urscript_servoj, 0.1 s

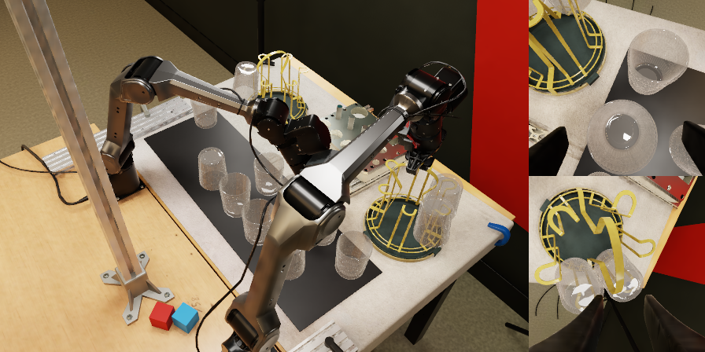R joints 4 109 -121 81 0 -105, 478 -265 268, 41 1 -91, 86 33 39, 36. L joints -51 111 -92 42 8 12, 309 -152 143, 23 -52 -82, -92 -40 0, 99. Camera -220 -611 969, 41 54 -74, 79 -61 0
servoj([0.0694, 1.9108, -2.1035, 1.4221, 0.0069, -1.8402]) # right
rq_move(162) # right
servoj([-0.8919, 1.9397, -1.5978, 0.7313, 0.1445, 0.2012]) # left
rq_move(3) # left

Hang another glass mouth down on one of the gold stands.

rq_move(163) # right
servoj([-0.8901, 1.9443, -1.5802, 0.7151, 0.1472, 0.2020]) # left
rq_move(0) # left
